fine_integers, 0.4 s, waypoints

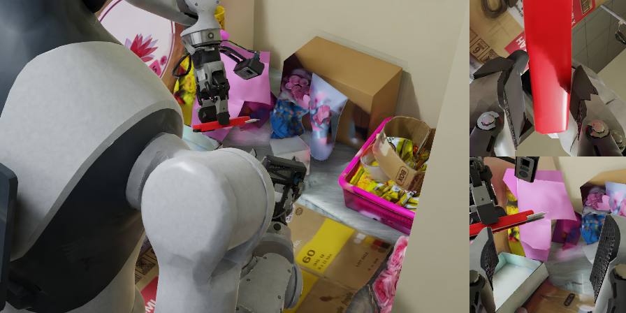R 371 -78 282, 80 54 27, 60 -74 -30, 69. L 418 81 263, -35 -53 -77, -21 -75 62, 26. Camera -407 -591 1096, 60 46 -66, 61 -79 0
37053,-7825,28232,-15536,-2152,-18493,6916,41835,8054,26273,24452,-4275,-3619,2648

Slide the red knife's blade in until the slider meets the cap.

38629,-11189,27997,-17814,-2172,-18059,7760,42333,13052,23125,26469,-3951,-3000,1446
